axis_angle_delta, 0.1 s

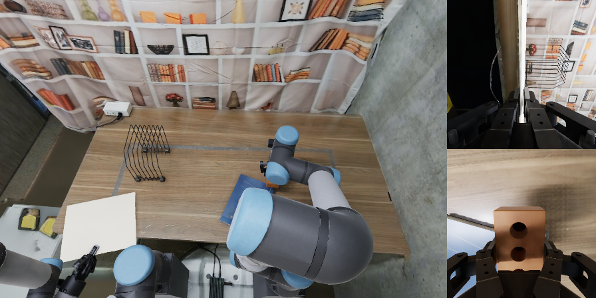R 377 -234 90, 0 1 -100, -11 -99 -1, 50. L 77 494 6, 95 -32 0, 0 0 100, 4. Camera -112 -31 1023, 56 1 -83, 1 -100 -1

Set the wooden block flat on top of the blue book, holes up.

right position: -6.2 6.9 -0.1; gripper: 0.9
left rotation: 0.77 0.20 0.61 0.1; gripper: 0.0
